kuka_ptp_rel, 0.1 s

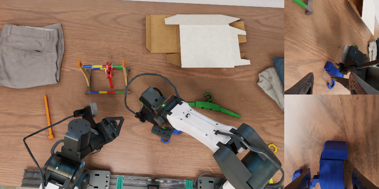R joints 48 105 61 -47 0 -23, 204 -29 32, -1 -2 -100, 94 -34 -1, 46. L joints -18 26 15 -26 20 -57, 191 132 135, 62 -54 -57, 18 -60 78, 40. Camera 48 39 921, 29 2 -96, 6 -100 0

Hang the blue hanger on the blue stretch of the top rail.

R: PTP_REL {A1 0.01, A2 0.44, A3 -0.29, A4 0.64, A5 0.00, A6 0.01}
R: GRIP(45.5)
L: GRIP(41.6)
